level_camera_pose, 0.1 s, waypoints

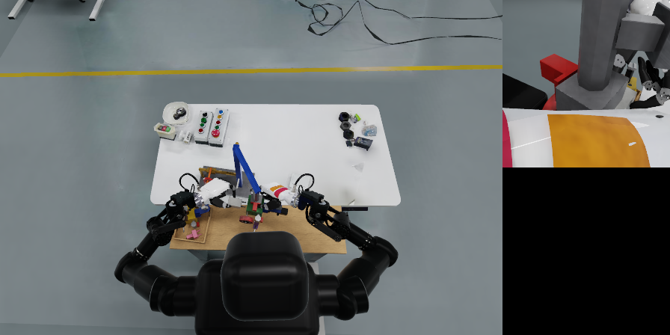R 13 1016 346, -85 37 -38, -45 -13 88, 20, tips -70 114 181, -80 165 200, -69 120 144, -87 119 134, -108 124 126. L -84 1049 362, 67 64 -37, 38 13 92, 35, tips -1 138 172, 4 197 183, 17 144 132, 32 153 122, 53 161 116. Camera 1237, 0 90 44, 100 1 0
R503754336415537462455487588020t500500500i500500500m500500500r500500500l500500500 L479762341567564463538513592035t500500500i500500500m500500500r500500500l500500500

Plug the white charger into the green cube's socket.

R503754336415537463455487589004 L480762341566564461539514591020
